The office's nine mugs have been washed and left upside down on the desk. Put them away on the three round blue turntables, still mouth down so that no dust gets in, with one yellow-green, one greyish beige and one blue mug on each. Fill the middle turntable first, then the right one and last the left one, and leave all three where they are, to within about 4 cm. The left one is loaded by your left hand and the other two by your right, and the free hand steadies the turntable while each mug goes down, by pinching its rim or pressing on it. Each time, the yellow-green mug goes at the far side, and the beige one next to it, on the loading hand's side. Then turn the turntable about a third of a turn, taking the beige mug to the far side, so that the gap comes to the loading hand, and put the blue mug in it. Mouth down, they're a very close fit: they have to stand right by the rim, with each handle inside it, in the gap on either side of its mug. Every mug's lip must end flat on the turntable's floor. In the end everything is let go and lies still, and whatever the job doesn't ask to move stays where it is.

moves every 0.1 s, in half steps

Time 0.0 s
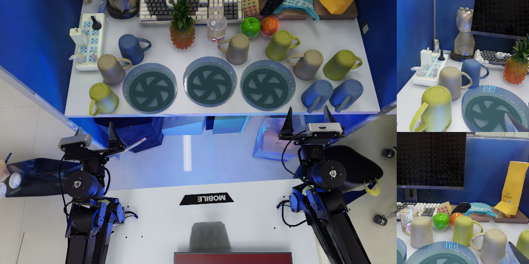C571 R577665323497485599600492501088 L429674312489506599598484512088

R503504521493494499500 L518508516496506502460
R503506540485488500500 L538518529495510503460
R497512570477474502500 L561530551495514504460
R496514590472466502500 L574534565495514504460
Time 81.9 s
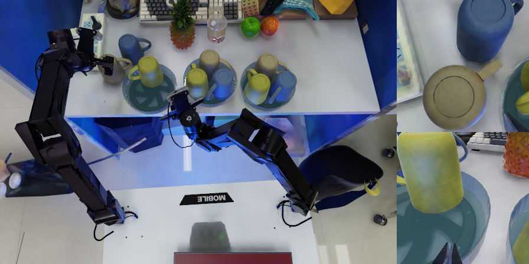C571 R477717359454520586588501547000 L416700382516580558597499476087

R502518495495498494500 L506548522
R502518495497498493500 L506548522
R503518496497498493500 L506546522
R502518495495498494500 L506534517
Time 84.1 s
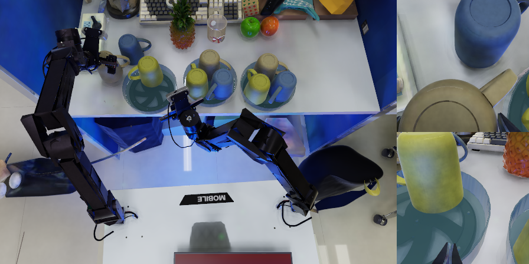C571 R477717359454520586588501547000 L418701385516581557597499474077

R502518495497498493500 L526400448502524499490
R502518495495498494500 L538416429502534499490
R503518496495498494500 L551448416499546498490
R503518496497498493500 L562470416499554498490
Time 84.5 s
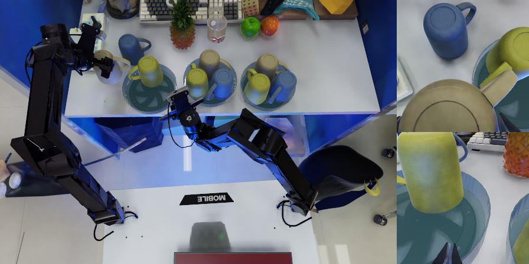C571 R477717359454520586588501547000 L424686372528580553589499454077

R502518495497498493500 L564492430499558498490
R502518495495498494500 L563500446501558497490
R503518496495498494500 L563506464503560496490
R502518495497498493500 L563508475503560496490
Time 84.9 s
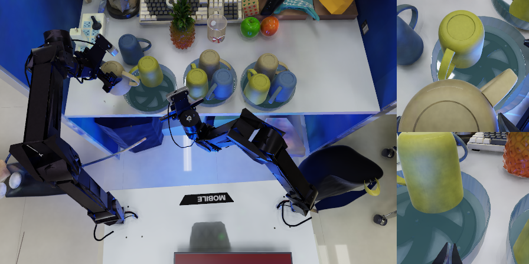C571 R477717359454520586588501547000 L434686362544580540568499426077

R502518495497498493500 L556514487503560496490
R503518496495498494500 L551518492501560497490
R502518495495498494500 L547526496500560496490
R502518495497498493500 L543532498499560494490
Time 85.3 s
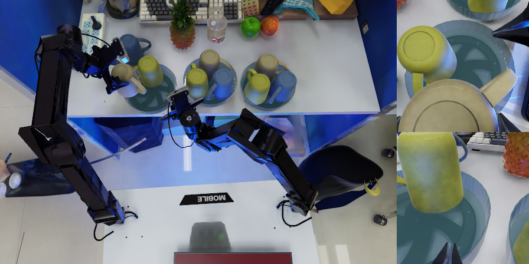C571 R477717359454520586588501547000 L442690362555580522537500407077

R502518495497498493500 L531540496499550494490
R503518496495498494500 L522540494499540494490
R502518495495498494500 L515522495499524494490
R502518495497498493500 L514506496499510494490
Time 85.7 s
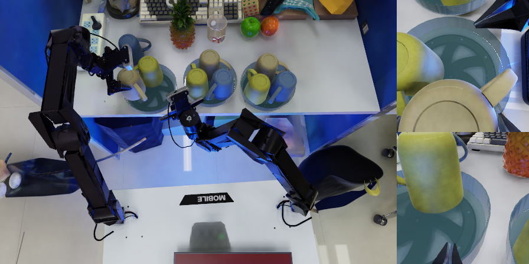C571 R477717359454520586588501547000 L444696362558581509517499401077

R503518496497498493500 L512496497499504494490
R503518496495498494500 L511496499499502494490
R502518495495498494500 L511496499499502494490
R502518495497498493500 L511498499499502494490
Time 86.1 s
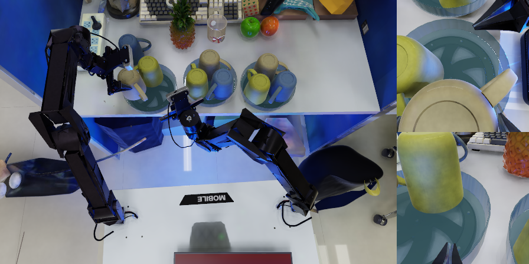C571 R477717359454521586588501547000 L444696362559580509516500401077

R503518496497498493500 L508500498
R502518495495498494500 L506502499
R502518495495498494500 L504500498
R502518495497498493500
